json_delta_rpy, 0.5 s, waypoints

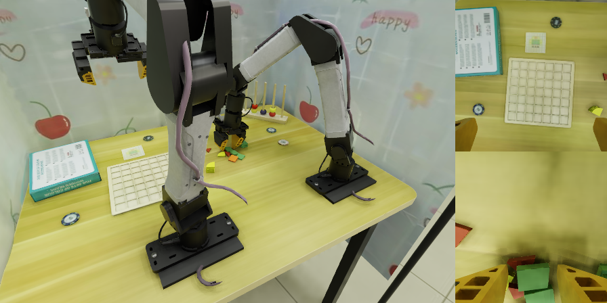R 298 -20 17, 4 14 -99, 0 -99 -14, 40. L 274 281 312, 47 2 -88, 2 -100 -2, 94. Camera -331 327 474, 73 -40 -56, -48 -88 0

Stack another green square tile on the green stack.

{"right": {"position": {"x": -0.1, "y": -0.4, "z": 2.3}, "rotation": {"roll": 0.2, "pitch": -0.3, "yaw": -0.1}, "grip": 0.21}, "left": {"position": {"x": 0.0, "y": -0.2, "z": 0.1}}}
